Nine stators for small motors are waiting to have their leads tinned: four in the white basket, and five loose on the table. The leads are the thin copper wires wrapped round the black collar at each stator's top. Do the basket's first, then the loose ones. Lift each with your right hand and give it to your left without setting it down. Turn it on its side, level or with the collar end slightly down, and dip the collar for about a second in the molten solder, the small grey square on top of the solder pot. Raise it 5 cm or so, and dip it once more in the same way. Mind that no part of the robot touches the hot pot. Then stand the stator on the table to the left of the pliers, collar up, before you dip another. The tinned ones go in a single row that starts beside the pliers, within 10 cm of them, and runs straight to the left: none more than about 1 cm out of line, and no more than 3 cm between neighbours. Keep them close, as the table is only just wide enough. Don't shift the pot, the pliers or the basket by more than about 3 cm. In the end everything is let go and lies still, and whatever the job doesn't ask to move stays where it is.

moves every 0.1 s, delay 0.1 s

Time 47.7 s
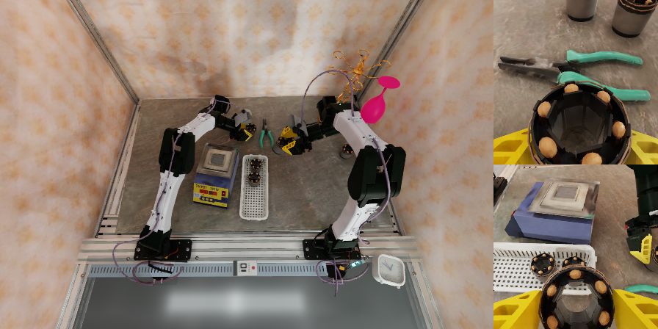C561 R533666363413550498499502600050 L506706406584554507509498400048

L500495501
L500496501
L500497501
hold
hold
hold
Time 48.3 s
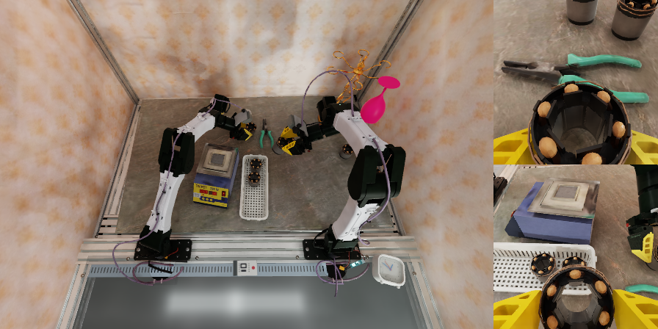C561 R533666363413550498499502600050 L506704407584553507509499400048

R492497510507501500490 L499504500
R484495519512502499490 L499507499499500501490
R472490520513502500490 L499510499
R461483516512502500490 L499513499498500501490
R462480512510502500490 L499514498
R462477505506502500490 L499513498
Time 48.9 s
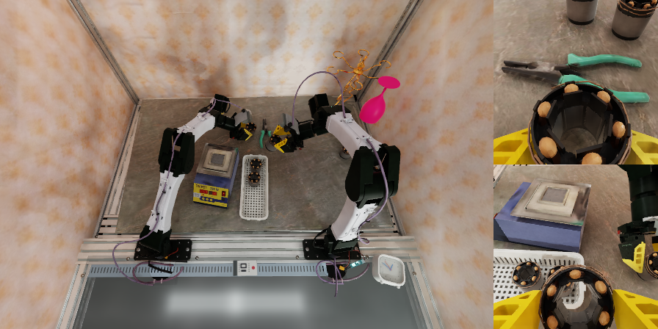C561 R525668367414551501500497600050 L506704407584553507509499400048

R462474500504503501490 L499514498
R467474499504502501490 L499513498
R472475494503501501490 L499514499497500501518
R478477492501501501490 L499514498497500501518
R486479494501501501490 L492509498498499501516
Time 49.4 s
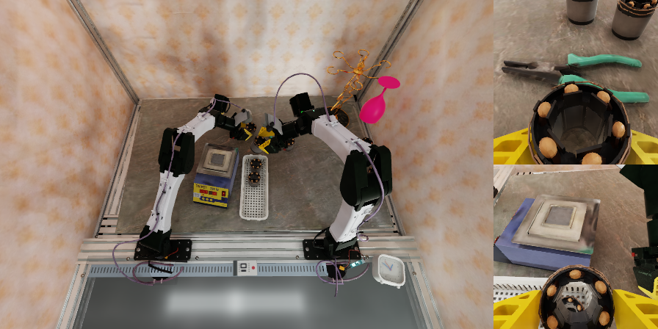C561 R512667365414551498499504600050 L506704407584553508509500400057

R492479495503500501490 L484508495497498502500
R496478498506500501490 L475499491496497502500
R498478500507500501490 L467489488495496503500
R498479500507500501490 L471489488495496503500
R498478500507500501490 L476487483493497503512
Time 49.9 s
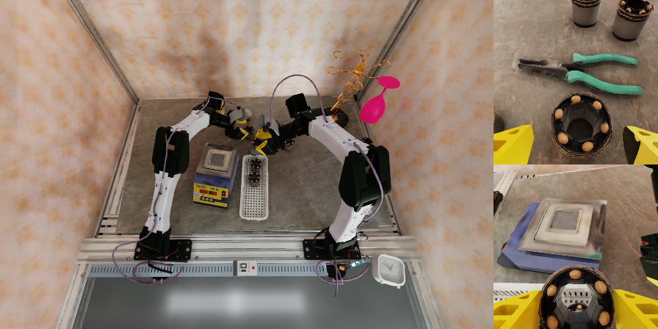C561 R510667363414551495500508600050 L500698407584553511512502401065

R498478500507500501490 L480489476491498504512
R498478500507500501490 L480491471489499505506
R498480500507500501490 L479489468488499507500
R498484501506500501490 L478488467487499508500
R498491502504500501490 L478489465486499508500
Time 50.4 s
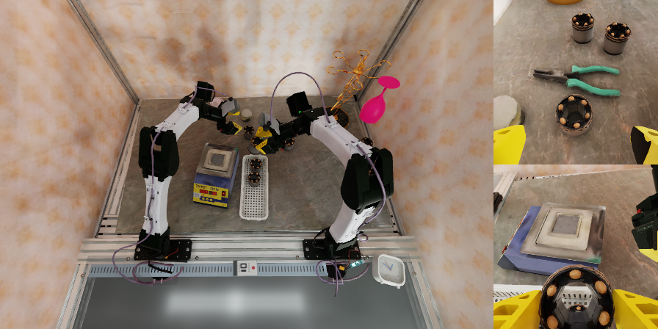C561 R510663362414551497500505600050 L493681403583553514514504401077

R499498503 L483503472487499508500
R499502503 L485503474490499508500
R499502502 L485499475494498509500
R499501502 L484494475496498510500
R499501502 L489490469499498508500
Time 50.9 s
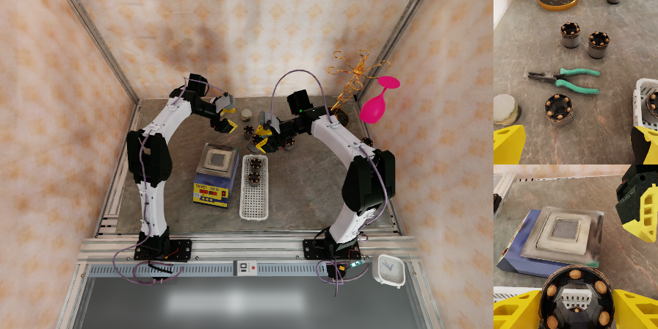C561 R509661362414551499500503600050 L489669395582556513513504401077

R499501502 L494492465500499507500
R499501502 L498501464499499506500
R499501502 L503510465500498507500
L509518462500498508500
L510523467499497508500
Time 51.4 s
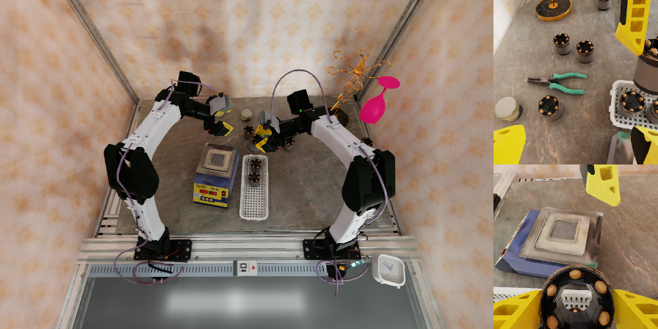C561 R509661363414551499500502600050 L487657381580558517513512402077

L515524471497498507500
L518526474494498506500
L520530473491499506500
L527534478488501506500
L532536484487503505500
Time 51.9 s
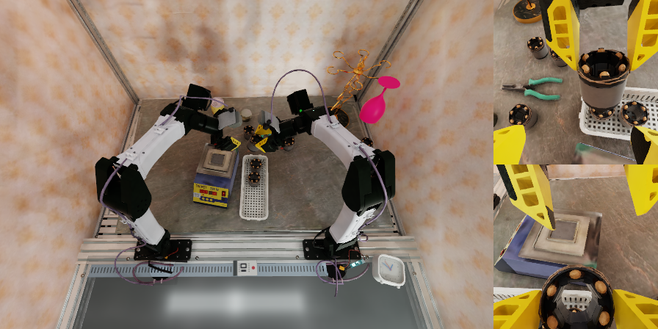C561 R509661363414551499500501600050 L495659367579560514507513401077

L527535491488502505500
L527538499488501505500
L529539504488501506500
L523536506489500505500
L514532505491499505500
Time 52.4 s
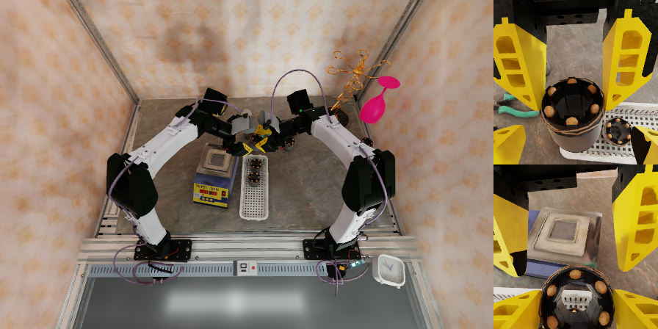C561 R509661363414551499500501600050 L506661362579561505500507400077

L505530504492498505500
L503529505493498505500
L503529505493498505500
L503529505493498505500
L503527504493498505460
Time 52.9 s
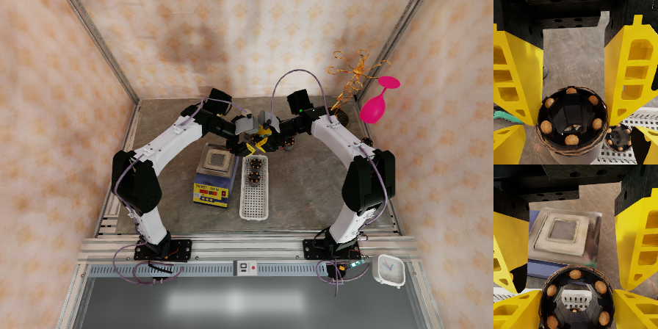C561 R509661363414551499501502600050 L508663362578562503500505400077

L502522503495498504460
L501512501497498503460
R499498499 L500507499498499502460
R499498499 L500506499498499502460
R499498499 L500506499498499502460
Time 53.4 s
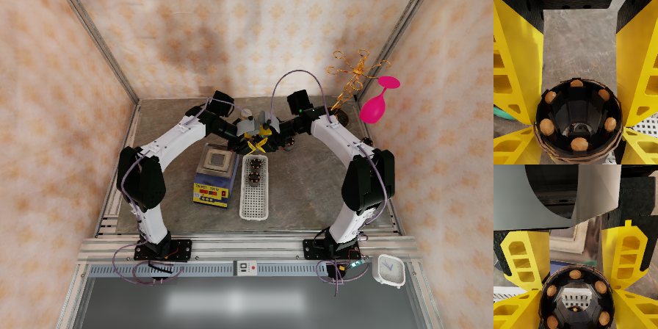C561 R510662363414551499501503600050 L508668363577564501500501400049

R499498499 L500506499498499502490
R499498499 L500506499498499502490
R499498499 L500506500
R499498499 L500506500
R499498499501499501515 L500506499
R498498499501498501515 L499505499
R498498499501498501514 L499505499
R503504500 L499494497
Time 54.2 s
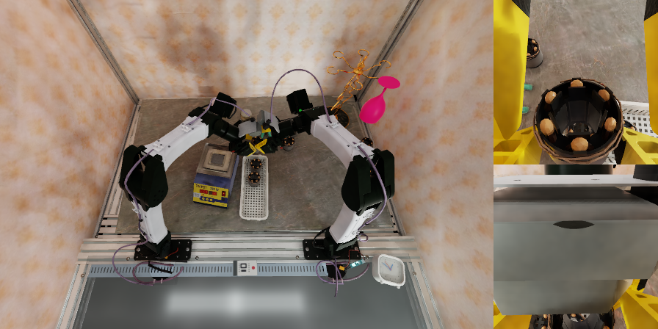C561 R508660363413549498498499600063 L509673364574568501503498400049

R507509501496503496500 L499481498504503495490
R507510501495504496500 L500478498505503494490
R513509501496505496500 L497483494503503496490
R519508500497506496500 L495487491501503498490
R531506501500508496500 L486492488501504505490
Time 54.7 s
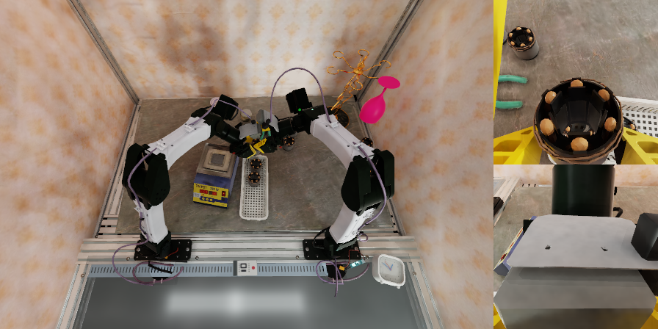C561 R508659363412548498497498600064 L508674363572569500504496400049

R540504500502510496500 L477498486501505511490
R546497504507512496500 L471496490506508515490
R547494508512514496500 L469490497511510516490
R539495510512512496500 L473484503513509513490
R531501510511516495500 L471484505516511515490
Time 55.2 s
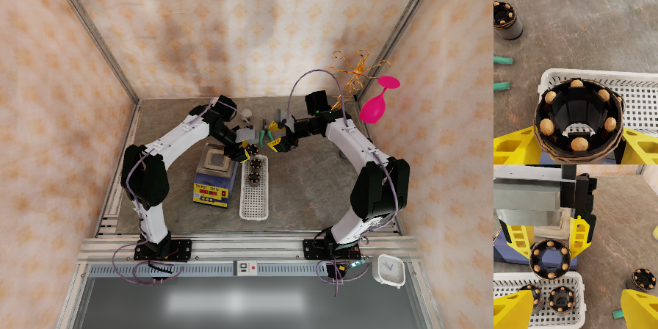C561 R523659365414549512510494599064 L502675359562578495497497400049

R526505510510520495500 L468487505517512518490
R519510504505524495500 L465487505518514520490
R514509505503527496500 L464486506519514521490
R508509507501530497500 L464487506519514522490
R504511507500531498500 L464487506519514523490
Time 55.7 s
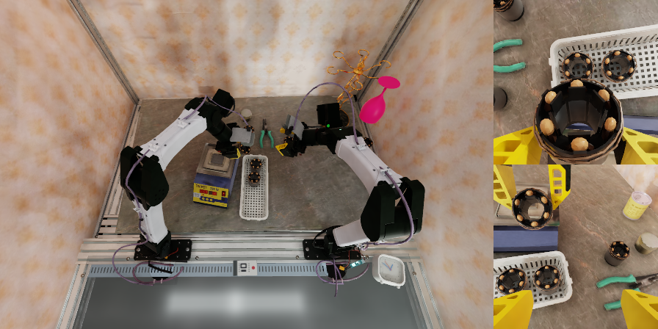C561 R530663364422553533531486594064 L494673362546589502481512403049

R501513504498531499500 L465485505519514524490
R502513502498532499500 L467483505519514524490
R503514500497532500500 L468483505520514524490
R503514498498531500500 L470483504520514524490
R503514498498531500500 L472484504519514525490
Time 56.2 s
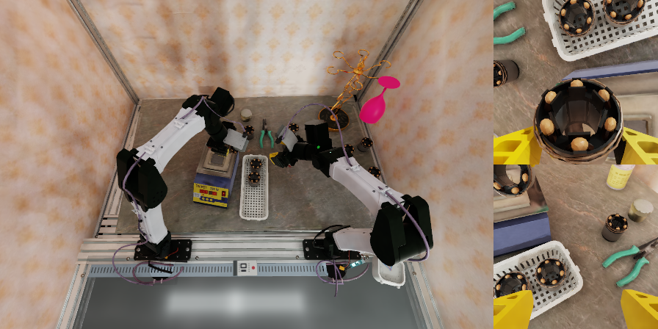C561 R527672359436559549555491583064 L484672364525596515462523410049

R503514498499531501500 L471487503519513526490
R503514497499531501500 L470492502517512527490
R503514496500531501500 L469494502517512528490
R501514494499529502500 L471493504518511528490
R499514492499527503500 L472491507520511528490
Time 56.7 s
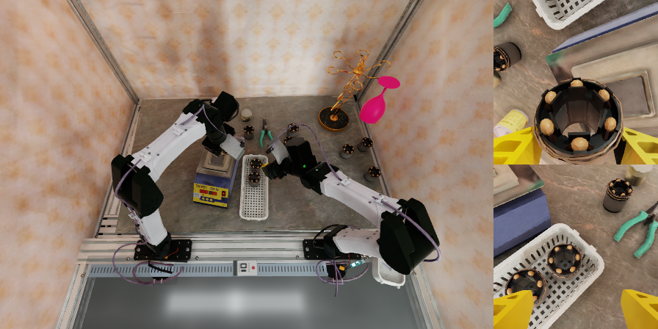C561 R522681352451566557573495568064 L478670363505596528442526423049

R496515491498525503500 L476490509521511526490
R496516491498523503500 L479488511520510524490
R499514496499520502500 L482487512518507519490
R502516498499519501500 L483487512517506518490
R503515500500518500500 L484488510516506517490
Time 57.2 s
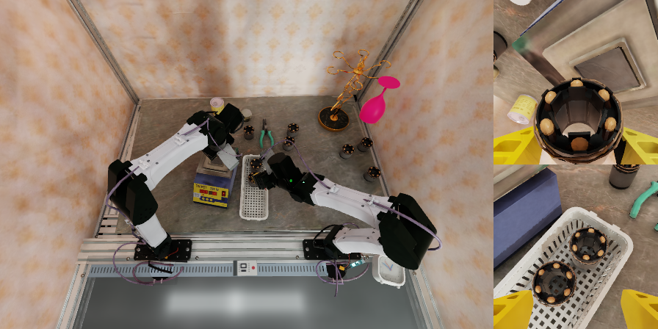C561 R516687345460569560584500555064 L473671362489590541427521435049

R502514499500516500500 L485488508515506516490
R503512500500515500500 L486487508514505515490
R504508502501512501500 L487487508512504513490
R503506502501510501500 L488488507510503511490
R502505502501509500500 L488490505508502510490
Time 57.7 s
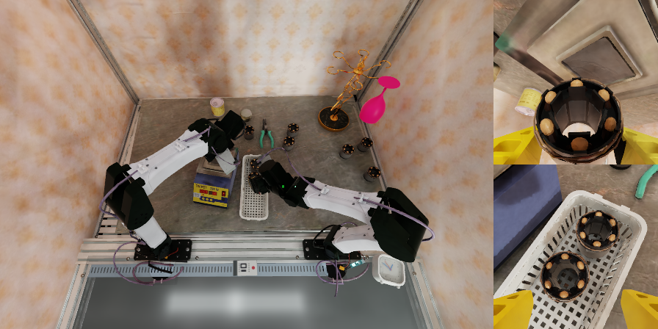C561 R513691342465572561588503547064 L472671361484586548420517443049

R501506501501508500500 L488491503508502510490
R500505502501507500500 L489492502507502510490
R502502504502507500500 L489491503508502509490
R504500506503507500500 L489489505508501508490
R504499506504506500500 L489488506508500507490
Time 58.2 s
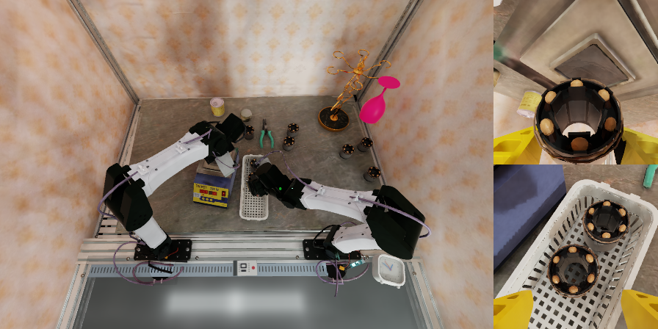C561 R512694340466573559589505545064 L472673360483586548417514445049

R505499507504506499500 L489487507508500507490
R505499507504506499500 L489488507508499507490
R505499507504506499500 L489488507508499507490
R504499506504505499500 L490489507508499506490
R503498505503504500500 L492492506506499506490
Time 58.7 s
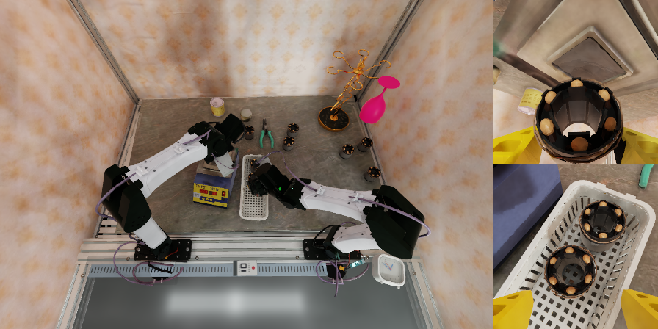C561 R512694341468573561590504543064 L471671360482584551417514446049

R502499503502503500500 L494495505505499505490
L496497503503499503490
L498499502
hold
hold
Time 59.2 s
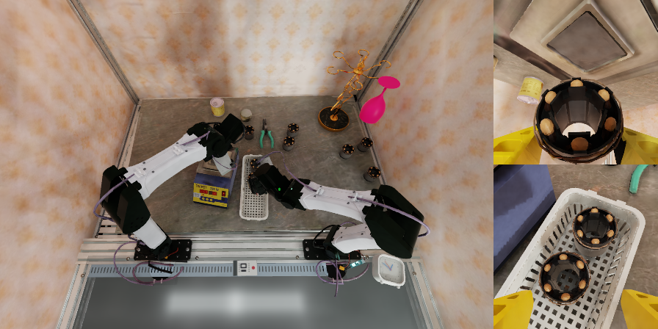C561 R513693342470571564592503540064 L469669362478581555417513446049

R500502499
hold
R500502499
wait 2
L501503494498499501490
L502506488497498502490
L504513490496497502490
L502521494494496503490
R495505502498500499500 L498529498493494505490
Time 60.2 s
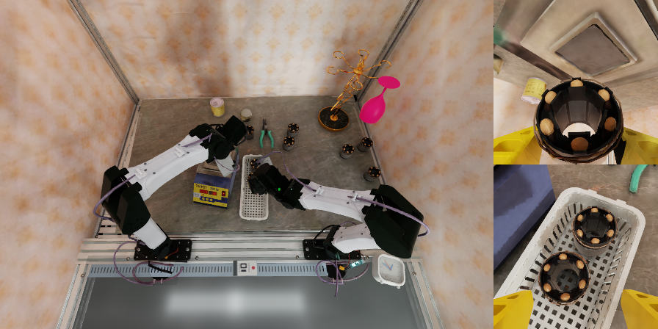C561 R513693342470571564592503540064 L471669361479580556416515447049

R490510506497500498500 L496537498491494507490
R486513509496501497500 L495533497491495507490
R481507512497501499500 L495523497493496505490
R481500512498501501500 L495513497495497504490
R487505509498501500500 L495510497496497503490
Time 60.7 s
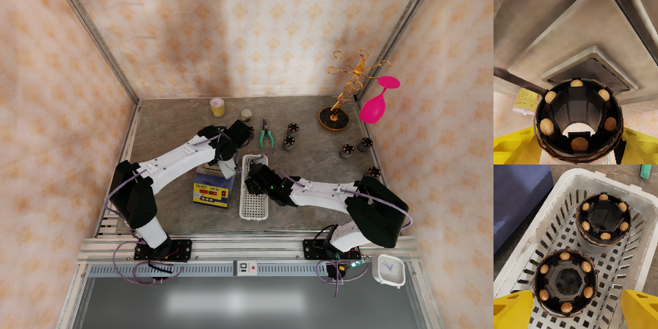C561 R510700343475576560592500539064 L471676361475582551418510444049

R491505506498501500500 L496509497496498503490
R494506504497501500500 L496509497496498503490
R496505503497501499500 L496509497496498503490
R498504501497501499500 L496509497496498503490
R500503500497501499500 L496509497496498503490
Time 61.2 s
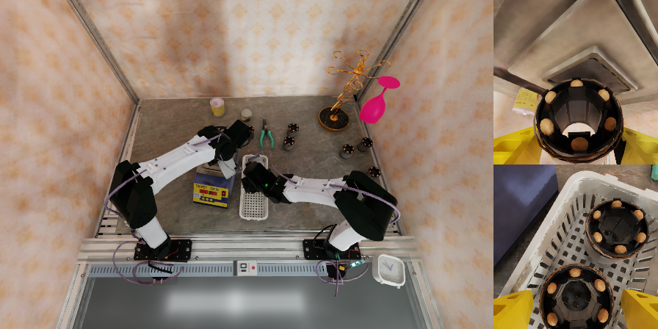C561 R507701346475576560592500539064 L471676361475582551418510444049

R501503499497501499500 L495508497496498503490
R501503499497501499500 L496493497499501501490
R501503499497501499500 L496477496503504499490
R501503499497501499500 L497476497503504499490
R502503498 L497462497506506496490
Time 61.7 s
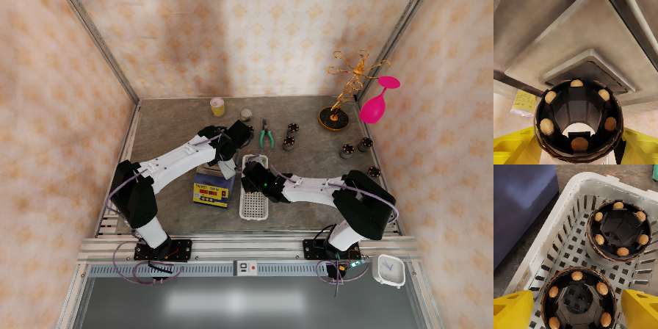C561 R507702346475576560592500538064 L471676360474582551418509444049

R502503498 L497450496509507494490
R502502498 L498449497509507494490
R502503498 L499456498508506495490
R502502498 L500465500507504496490
R502502498 L500491500502501499490
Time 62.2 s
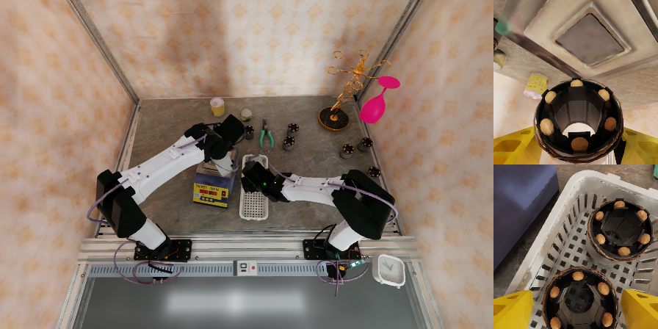C561 R507702346476577559593500538064 L470665359481580557416517449049

R502502498 L500509501498498501490
R502502498499500499460 L500523502495495503490
R502502499500500499460 L501538502492494505490
R500500500500500500460 L500532501493495505490
R500500500501499500460 L499526500495496504490
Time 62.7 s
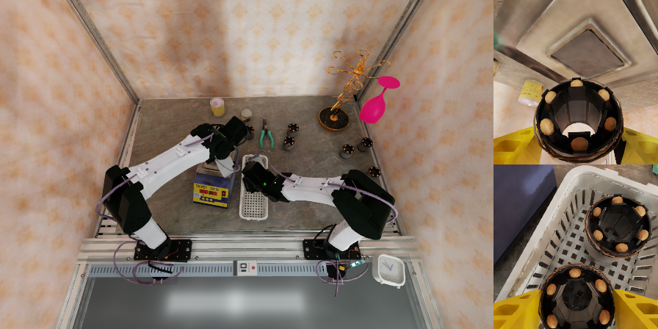C561 R507702345477578558593500537050 L471672360476582553417511445049

R500500500501499500460 L499520500496496503490
L499515500497497502490
L499512500498498502490
L499505500
L499503499
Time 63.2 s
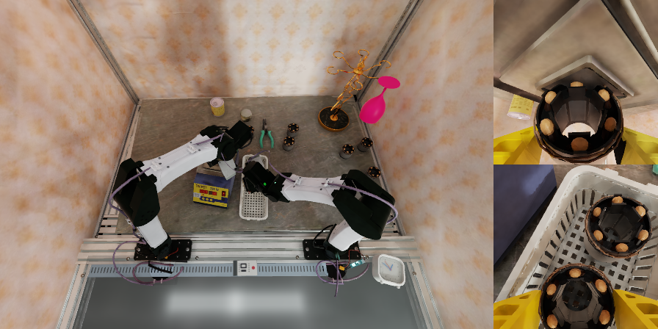C561 R507702345477578558593500537050 L471677360472583549418506443049

L499502499
L499502499
L498501499
L498501499
L503492496499503496490
L507483492498506491490
R501495500 L510476498497505484490
R501491499502499502490 L512469505495504476490
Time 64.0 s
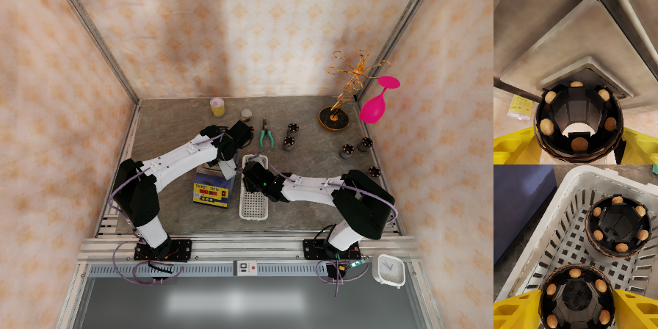C561 R507702345477578558593500537050 L472677360474584548418507443049

R502485499504498503490 L511469515495500473490
R503479498505497503490 L510471521494497472490
R503471498506498505490 L513478519492498472490
R502462501508499507490 L517485517489499471490
R498453502510498510490 L520492516487499471490
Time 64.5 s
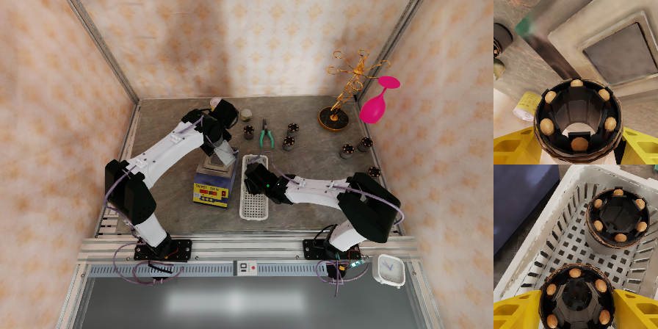C561 R509701343475578557591500541050 L472670367495591542427526436049

R492444503512496514490 L522497516485499470490
R483438503513490518490 L524496517486499469490
R478436503512485521490 L525492517486499468490
R477441504511479520490 L526490518487498467490
R478444508510476520490 L526489518487498466490
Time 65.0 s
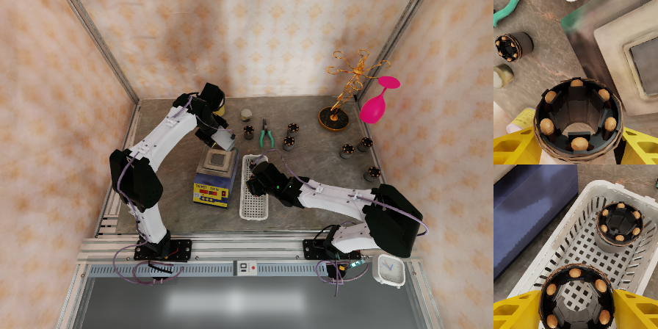C561 R509692339461574555586507551050 L474671375518594528440533427049

R480447512511476518490 L526489519487498465490
R480447514512475517490 L526489519487498465490
R481446515514475517490 L527488521487498464490
R481443516515475517490 L528486521487498464490
R481440518515476517490 L528485523488498463490
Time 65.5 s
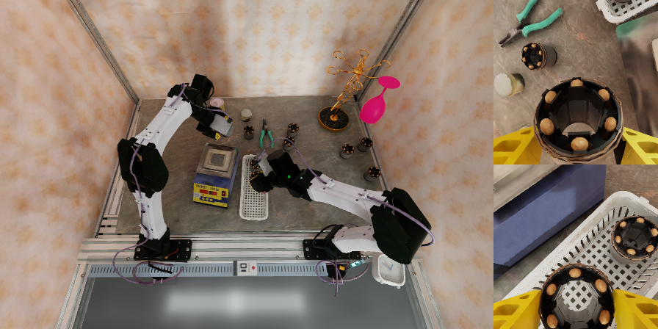C561 R510689340444573540570516570050 L477674385543588517459537417049

R481438519515476517490 L528484524489498462490
R482439520515476517490 L528484526490498461490
R484446518513476515490 L528483530491498461490
R487453515511476513490 L528481534493498460490
R488455514510476512490 L527479535494498460490
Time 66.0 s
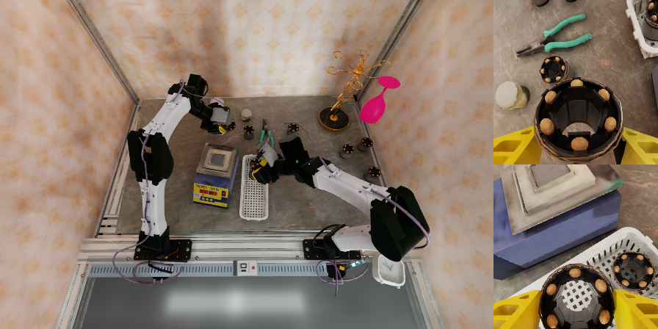C561 R510681344429565527550520584050 L481679395566574510478531407049

R489454513510477513490 L526478535495499460490
R491454512509477513490 L525476536496499459490
R492455513510478512490 L523480533496500460490
R493457515510478511490 L521485530496502462490
R493459516511481510490 L515497515493503471490
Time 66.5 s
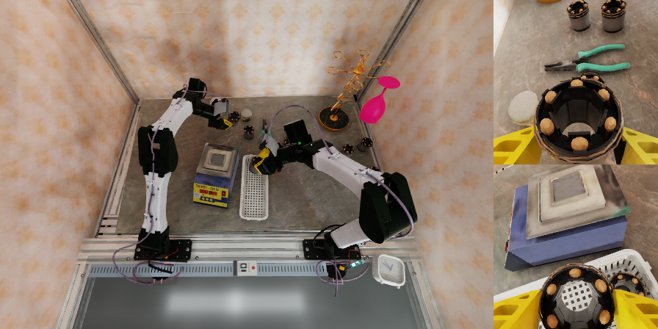C561 R510676349421561511529521593050 L487684408585551512499524403049

R493461516511483510490 L509509501490504480490
R494462514511485510490 L504516491488504487490
R494466509510488509490 L503506490492505489490
R494466511510488509490 L503506491494505489490
R493466512510488509490 L503507491494505489490
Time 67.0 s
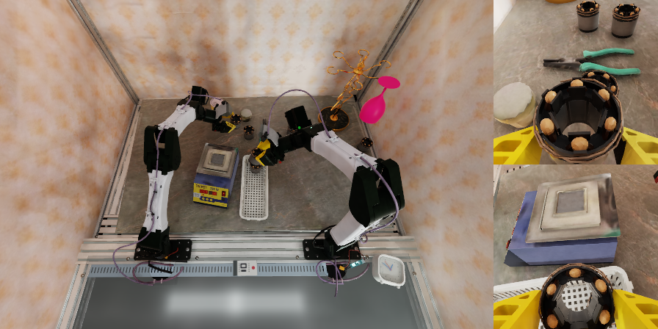C561 R511672355419558502515517598050 L488693410588546510505511401049

R493465515511489510490 L503510491494505489490
R494466513510490509490 L503510492495506489490
R494468509509492509490 L503507493496506489490
R493469509508493509490 L504502493497505488490
R494470508508494509490 L504497494497505488490
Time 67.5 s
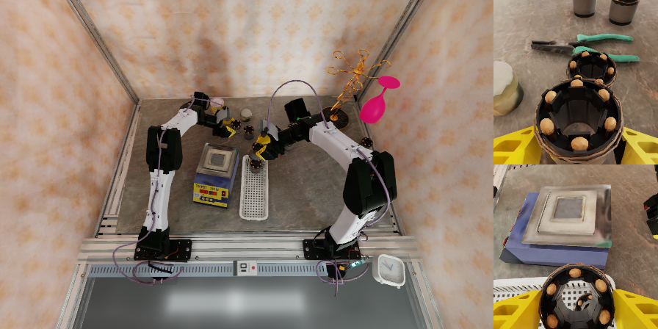C561 R510669359418557498506511599050 L488702409588547507506504400049

R494470509508495509490 L504494494498505488490
R494470509508495509490 L504494495499505488490
R494469509508495509490 L504496495498505488490
R494470509507495509490 L504496495498505488490
R494471508506496509490 L504494495499505488490
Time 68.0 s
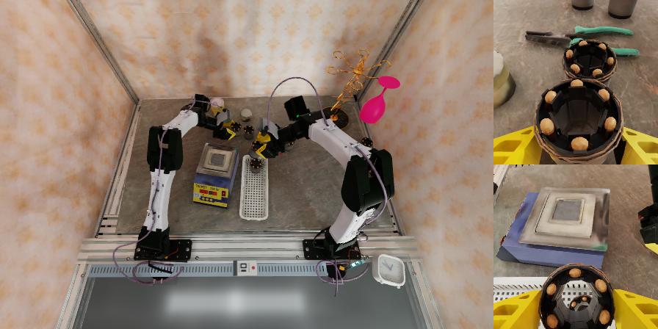C561 R510669361418557498502507600050 L488705408588548506506501400049

R494472506505497509490 L504490496499505488490
R494472504505497508490 L504487496500505487490
R494472504505497508490 L504486496500505487490
R494472504505497508490 L504486496500505487490
R494472505505497509490 L505486496500505488490
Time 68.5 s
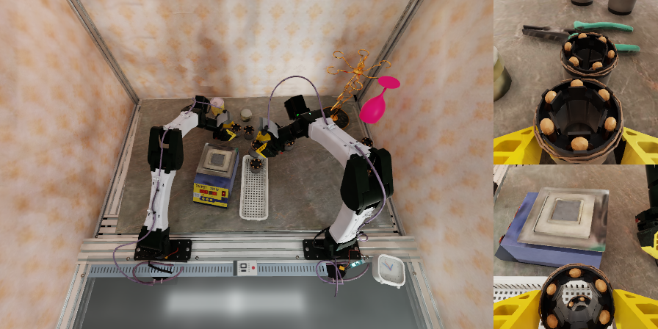C561 R510668361418557498502506600050 L487706408588547505506499400049

R495475504505498508490 L505486496501505489490
R496483502503498506490 L506486497501504490490
R498490500502499503490 L506486497501504492490
R498492501502499502490 L505489497501503494490
R499495501 L503492498500502496490
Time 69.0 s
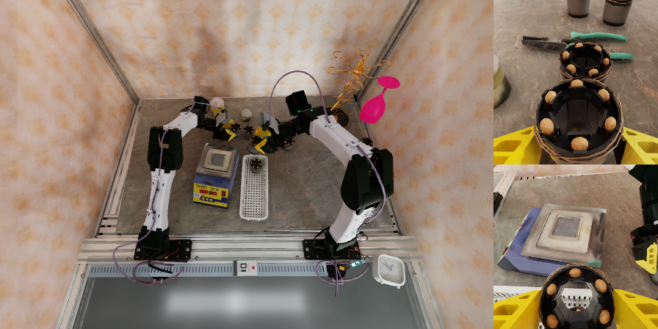C561 R509663362414551497499504600050 L488705407591541503503499400049

R500497501 L502495499
L501497500
L501498501
hold
hold
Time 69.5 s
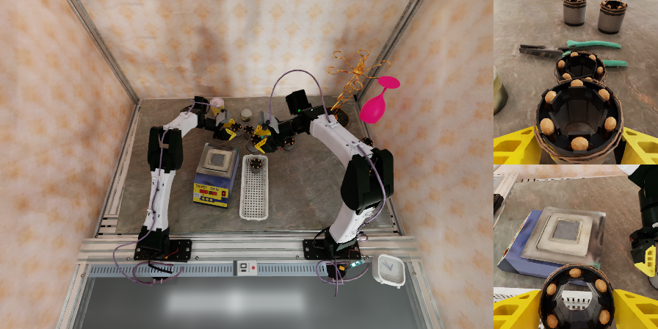C561 R509662362414551497498503600050 L489703407593538501502498400049

L500503500
L500508499499500501490
L500512498
L500515498497500501490
L500513498
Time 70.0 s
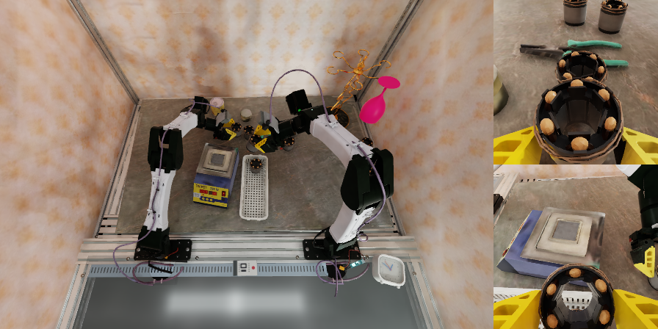C561 R509662363414551497498503600050 L489704407593538501502498400049

L500509498
L500504499499500501517
L500501499500500501517
L500501499500500501515
L499506499
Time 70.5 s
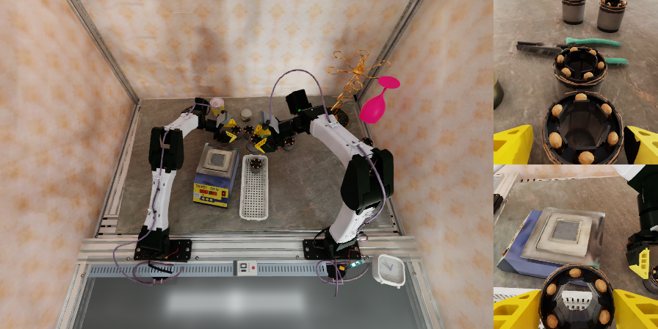C561 R509662363414551497498503600050 L489705407593536500501497400065

L498508499499499503500
L498508499498499503500
L491503499499498503500
L484498499500496503500
L475487498499494504500
L467475497499492505500
L471464500502493504500
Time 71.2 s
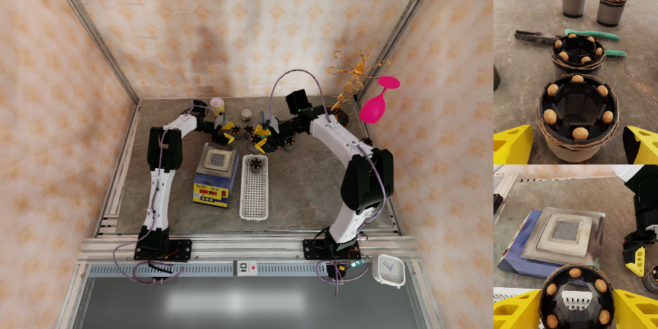C561 R509662363414551497498503600050 L485707406593537501504494400065

L481451496504494504512
L490448488503496505512
L494450482500497507506
L496463485499497506500
L499466481497498507500
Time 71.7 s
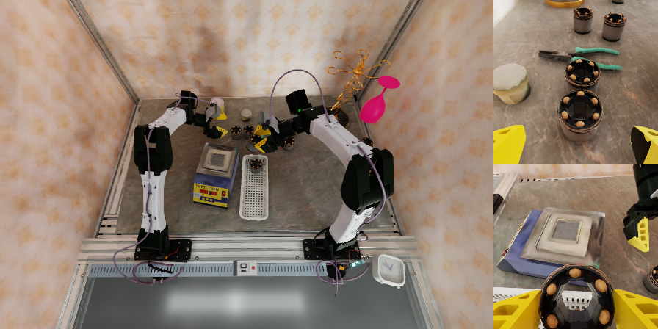C561 R509662363414551497499503600050 L479690406591539509509502400077

L502467477496498508500
L503463473496498510500
L503469476496498508500
L506467472498498509500
L507470469498498509500
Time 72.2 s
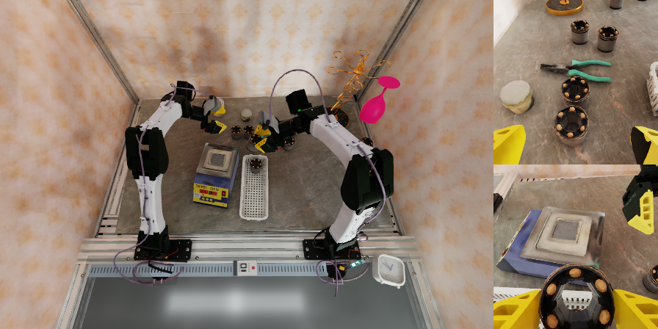C561 R509662363414551497499503600050 L479677402589545512511505401077

L508469465498497511500
L510470459499497510500
L512474455499497510500
L512480452498497509500
L507488467498497508500
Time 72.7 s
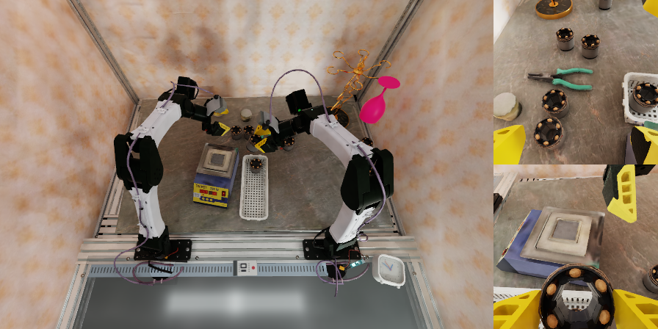C561 R509662363414551497499503600050 L484666389584552513510508401077

L507495467499495509500
L508501464501494511500
L508503464502493511500
L516497468503496509500
L520496474503497507500
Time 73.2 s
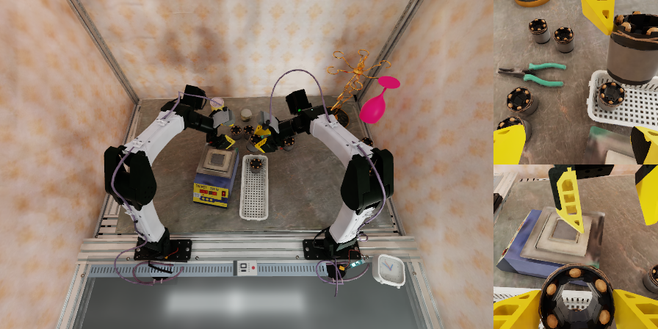C561 R509662363414551497499503600050 L489666373579561511510506401077

L520500477501497506500
L526507479497500504500
L531507484495502502500
L526506490496502501500
L528509497496503501500
